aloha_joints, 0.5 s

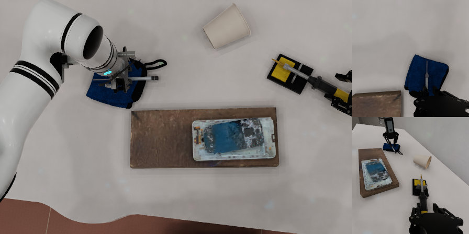R joints 19 90 -112 -47 113 49 -108, 402 -241 43, 45 55 -70, 86 -47 18, 37. L joints -55 -111 104 39 -36 -69 -117, 438 177 36, 16 1 -99, 99 2 16, 19. Camera 151 -18 841, 24 11 -97, 2 -99 -11
[-0.968, -1.933, 1.817, 0.688, -0.620, -1.208, -2.047, 0.31, 0.323, 1.579, -1.959, -0.828, 1.975, 0.847, -1.890, 0.59]

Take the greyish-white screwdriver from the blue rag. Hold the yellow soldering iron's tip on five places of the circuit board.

[-0.986, -1.963, 1.810, 0.576, -0.632, -1.120, -2.006, 0.00, 0.371, 1.655, -1.926, -0.667, 1.997, 0.868, -2.004, 0.00]
